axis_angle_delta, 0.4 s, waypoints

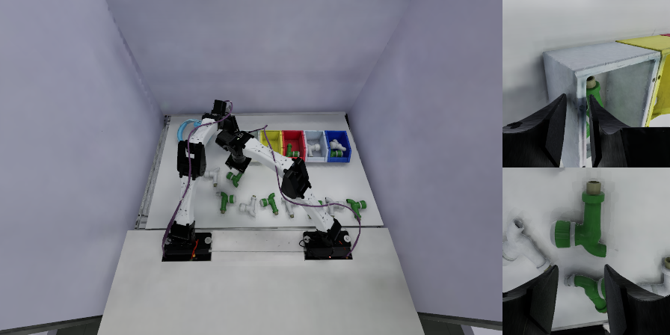R 312 96 106, 29 0 -96, -47 -87 -14, 45. L 550 93 79, 45 -49 -75, -2 -84 54, 22. Camera -197 32 965, 52 -1 -86, -1 -100 0

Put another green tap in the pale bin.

right position: -0.5 0.0 -2.9; rotation: -0.94 0.16 -0.29 5.0; gripper: 4.6
left position: 0.1 0.2 -0.2; rotation: 0.73 -0.44 -0.53 0.5; gripper: 0.2
